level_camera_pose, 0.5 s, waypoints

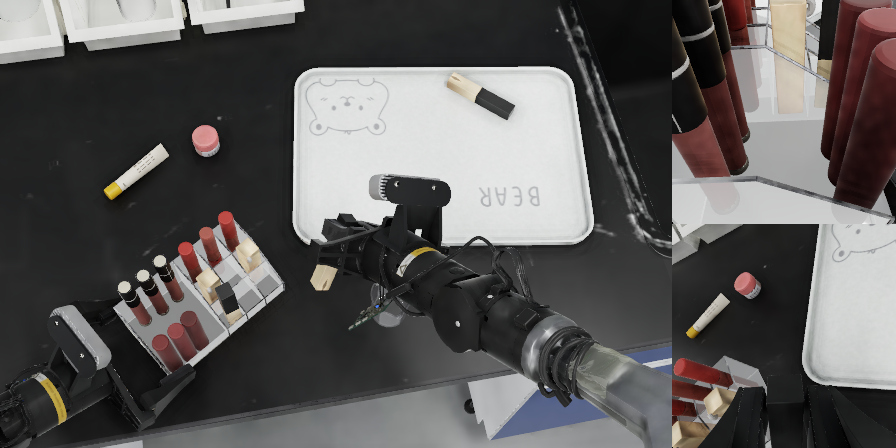R 12 831 369, -51 60 62, 84 49 22, 16. L -210 942 281, 68 41 60, 66 -1 -75, 93. Camera 968, 0 91 41, 100 0 0
R503708342449560562584549522016 L447735320568541560566499425093

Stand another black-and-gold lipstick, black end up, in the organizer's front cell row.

R483698335442524578581501559001 L447735320568541560566499425086
